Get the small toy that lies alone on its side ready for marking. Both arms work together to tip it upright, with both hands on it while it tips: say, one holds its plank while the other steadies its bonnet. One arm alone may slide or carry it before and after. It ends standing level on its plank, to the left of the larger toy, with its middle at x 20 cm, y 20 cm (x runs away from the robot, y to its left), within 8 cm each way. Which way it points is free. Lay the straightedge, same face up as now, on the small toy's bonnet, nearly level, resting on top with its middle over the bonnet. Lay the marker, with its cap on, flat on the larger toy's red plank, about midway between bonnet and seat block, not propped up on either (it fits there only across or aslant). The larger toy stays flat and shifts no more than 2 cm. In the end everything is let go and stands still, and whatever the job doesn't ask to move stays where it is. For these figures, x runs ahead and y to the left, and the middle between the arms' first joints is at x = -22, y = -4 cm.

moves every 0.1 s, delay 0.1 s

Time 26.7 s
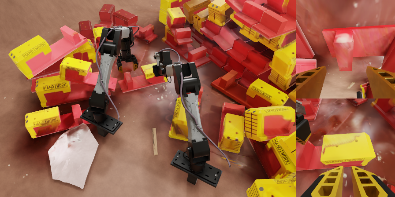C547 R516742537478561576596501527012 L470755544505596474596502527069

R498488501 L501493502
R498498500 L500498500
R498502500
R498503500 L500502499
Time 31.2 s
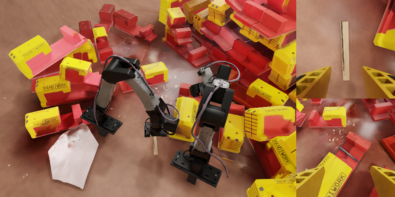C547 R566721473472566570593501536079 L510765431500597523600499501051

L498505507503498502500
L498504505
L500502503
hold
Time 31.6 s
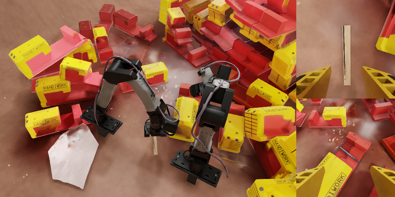C547 R566721473472566570593501536079 L509767433499597526600501503051

hold
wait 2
L501510502
L501521505
L498529508500500501494
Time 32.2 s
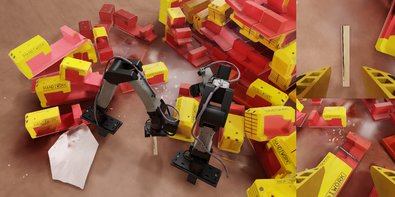C547 R566721473472566570593501536079 L511769433501597525600498504051

L493531510501500503494
L493523508501501503500
L494516506500502502500
L496511504
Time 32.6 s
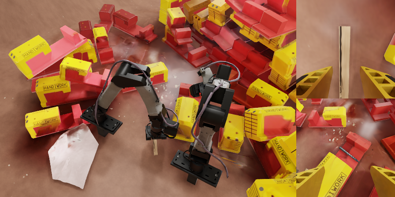C547 R566721473472566570593501536079 L510778436499597525600499506046

L496509503500503502500
L494508503500503502500
L495508502500502502500
L496506502
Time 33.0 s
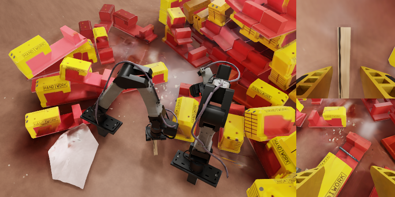C547 R566721473472566570593501536079 L510781436500597525600499506046

L496506501
L497504500500502501462
L497504501500502502462
L497504500500502502483
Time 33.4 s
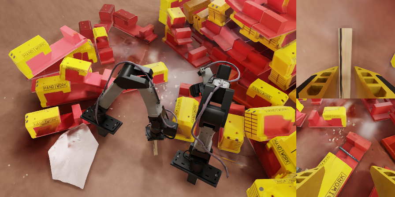C547 R566721473472566570593501536079 L510781437499597526600499506018

L498504500500502501491
L497504500500502501491
L497504500500502501491
L497490500500502504490
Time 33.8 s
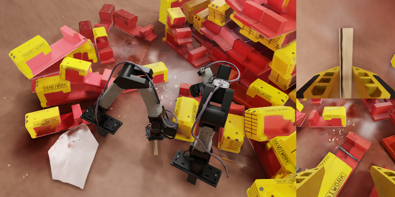C547 R566721473472566570593501536079 L510781437499597526600499506018

L497476500500502507490
L501452501500502508490
L515432499498503505490
L524423507497504500490
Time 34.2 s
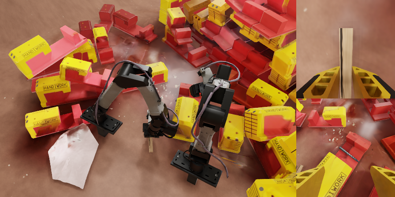C547 R566721473472566570593501536079 L503771440481593530598517507018

L524426518496505499490
L516441538496507499490
L514453552497509497490
L511465563498512496490
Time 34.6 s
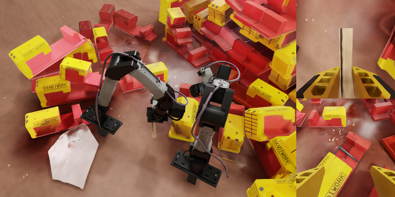C547 R566721473472566570593501536079 L507752451479594527598520507018

L510472568498514495490
L510476570499516494490
L510478571499517494490
L509478571499518494490
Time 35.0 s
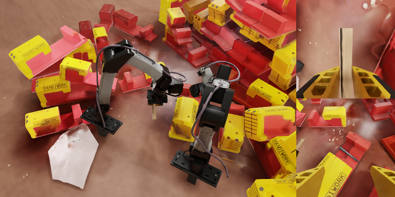C547 R566721473472566570593501536079 L508748475483595526598517502018

L511477572500518494490
L512476573500518494490
L512478572500518494490
L511483571498517495490
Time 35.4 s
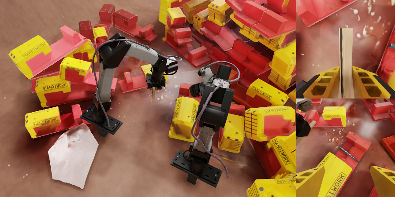C547 R566721473472566570593501536079 L509742501491596528599511495018

L510487568497517496490
L511487568497517495490
L511486568497517495490
L511486569497516495490
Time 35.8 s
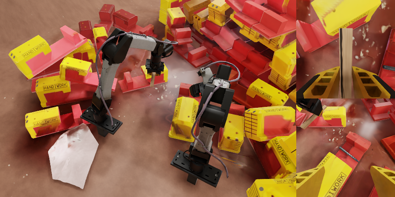C547 R566721473472566570593501536079 L509740522495596527599508487018

L512486569498516494490
L513491567499516493490
L512495563499515493490
L512509543499513494490
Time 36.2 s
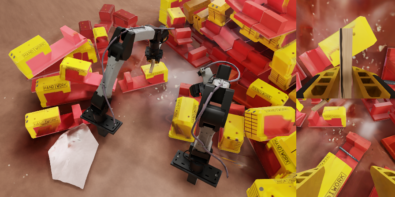C547 R566721473472566570593501536079 L510738547501597525598505479018

L512522525499511495490
L512517508499509496490
L512505503499507496490
L511495500500505496490
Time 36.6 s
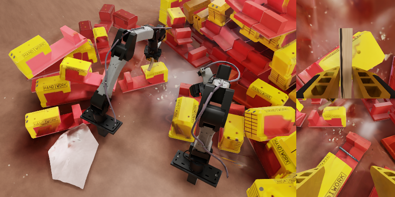C547 R566721473472566570593501536079 L509746556504597523596503473018

L511492501501504496490
L511492501501504496490
L511493501501504496490
L510492502501503497490
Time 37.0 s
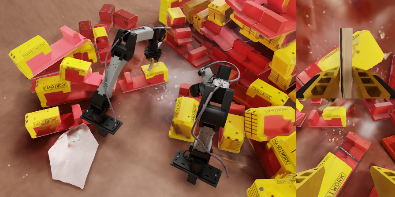C547 R566721473472566570593501536079 L510746556505597523596502471018

L507493502501502498490
L505496500
L502501497
L501502497
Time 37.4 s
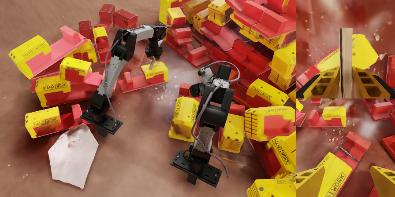C547 R566721473472566570593501536079 L511743557507597524595500470018

L501502497
L500502498
L500502499
L499502499
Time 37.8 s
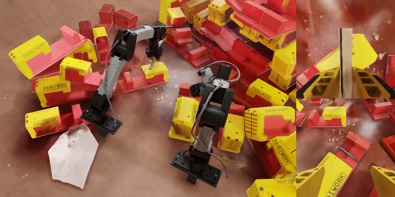C547 R566721473472566570593501536079 L512744557507597524595500469018

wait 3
L499509500
L499517501
L498524501
L496530498
L495530496497500502490
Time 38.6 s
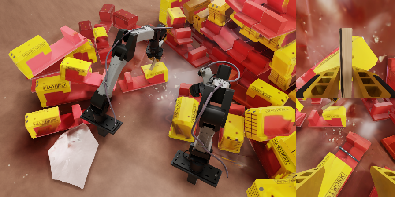C547 R566721473472566570593501536079 L513747558508596526595500469018

L495526496
L495520496
L495518497
L495516497
